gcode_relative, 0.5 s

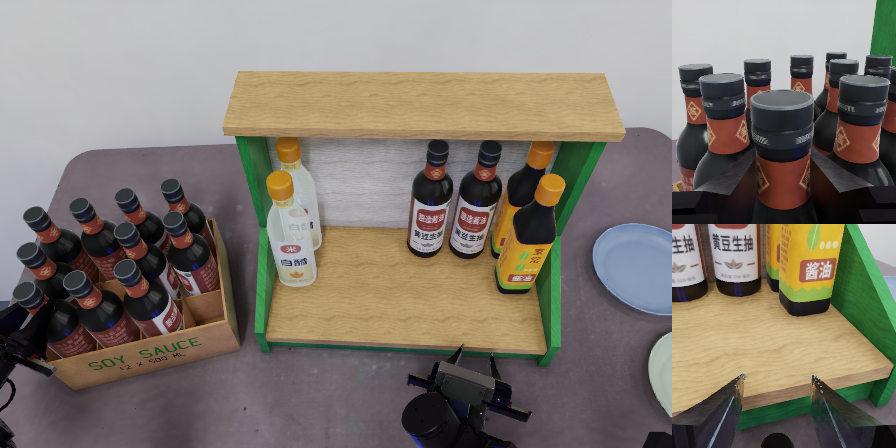R 307 -165 95, 91 -32 -26, -33 -94 0, 40. L 335 470 215, 94 -35 0, -35 -94 0, 28. Camera -21 3 871, 60 5 -80, 2 -100 -5

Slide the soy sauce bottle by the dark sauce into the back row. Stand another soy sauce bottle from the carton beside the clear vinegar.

T1 G91 G1 X0.0 Y0.9 Z0.2 A-0.1 B-0.3 C0.1 S40.1
T2 G91 G1 X-0.8 Y2.3 Z25.2 A1.4 B-1.0 C0.4 S10.4
